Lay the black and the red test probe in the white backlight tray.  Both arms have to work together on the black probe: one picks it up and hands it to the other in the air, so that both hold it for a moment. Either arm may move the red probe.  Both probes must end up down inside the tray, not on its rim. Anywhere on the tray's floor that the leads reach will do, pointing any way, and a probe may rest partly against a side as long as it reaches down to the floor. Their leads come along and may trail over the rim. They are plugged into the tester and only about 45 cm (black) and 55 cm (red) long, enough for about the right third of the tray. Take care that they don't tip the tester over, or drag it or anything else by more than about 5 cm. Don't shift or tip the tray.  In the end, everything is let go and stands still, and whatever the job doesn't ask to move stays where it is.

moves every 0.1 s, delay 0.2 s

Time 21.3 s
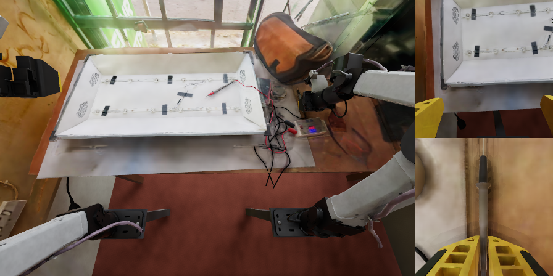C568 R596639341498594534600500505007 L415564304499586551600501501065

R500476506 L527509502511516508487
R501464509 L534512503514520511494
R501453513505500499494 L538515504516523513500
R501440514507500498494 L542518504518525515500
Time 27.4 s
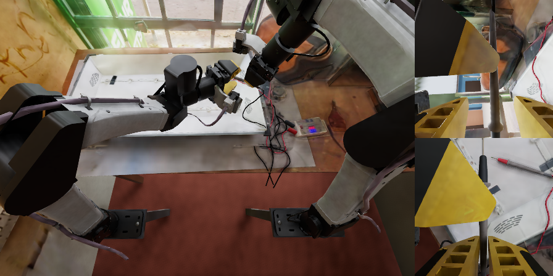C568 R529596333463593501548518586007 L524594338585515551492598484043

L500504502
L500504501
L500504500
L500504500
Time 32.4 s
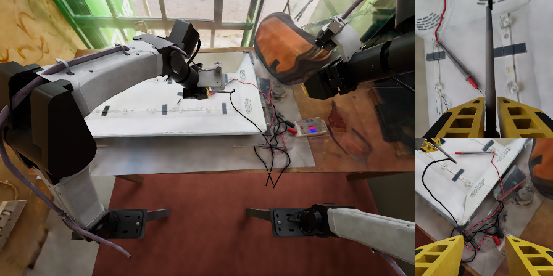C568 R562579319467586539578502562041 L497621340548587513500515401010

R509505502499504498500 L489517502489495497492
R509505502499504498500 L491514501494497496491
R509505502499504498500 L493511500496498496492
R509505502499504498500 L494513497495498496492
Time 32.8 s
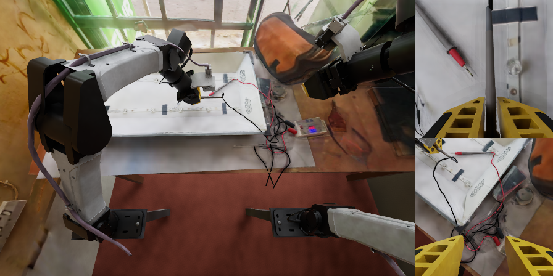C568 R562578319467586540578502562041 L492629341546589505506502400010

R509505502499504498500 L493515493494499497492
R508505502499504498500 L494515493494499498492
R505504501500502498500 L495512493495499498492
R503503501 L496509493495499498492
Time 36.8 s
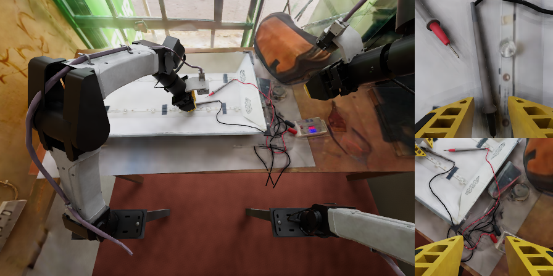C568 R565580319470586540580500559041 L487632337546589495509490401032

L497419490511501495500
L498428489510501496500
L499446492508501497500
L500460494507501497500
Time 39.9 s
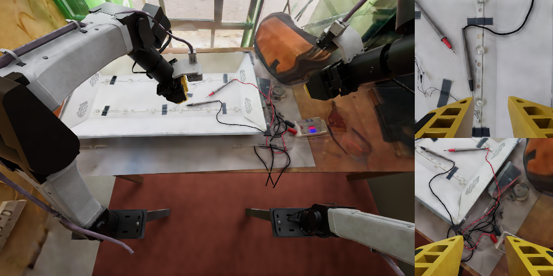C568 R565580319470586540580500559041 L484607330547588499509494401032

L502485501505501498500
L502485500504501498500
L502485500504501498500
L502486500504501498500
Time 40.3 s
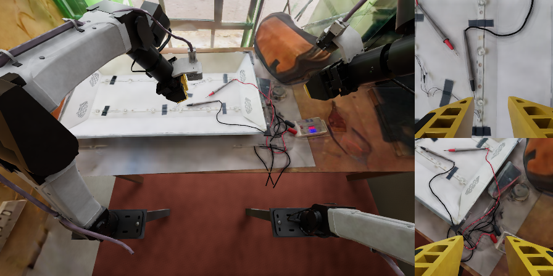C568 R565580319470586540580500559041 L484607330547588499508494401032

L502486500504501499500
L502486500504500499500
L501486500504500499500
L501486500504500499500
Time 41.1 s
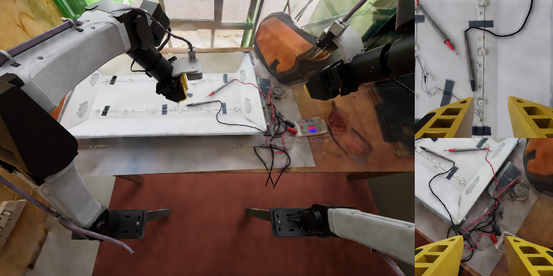C568 R565580319470586540580500559041 L484606330548588499508495400032

done
